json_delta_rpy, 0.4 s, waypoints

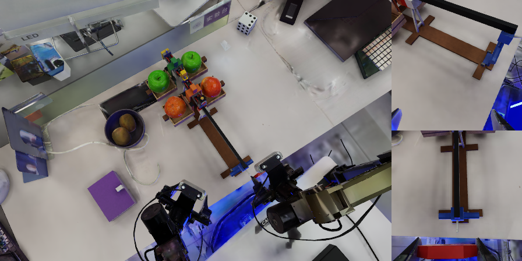R 204 -34 242, 63 0 -78, -11 -99 -8, 46. L 296 144 184, 29 -70 -65, -92 -38 1, 83. Camera 277 158 1062, 17 -16 -97, -63 -77 1

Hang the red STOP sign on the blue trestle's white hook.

{"right": {"position": {"x": -20.4, "y": 2.5, "z": -82.6}, "rotation": {"roll": -4.0, "pitch": 3.1, "yaw": -0.7}, "grip": 0.00}, "left": {"position": {"x": 0.3, "y": 0.0, "z": -0.2}, "grip": 1.00}}
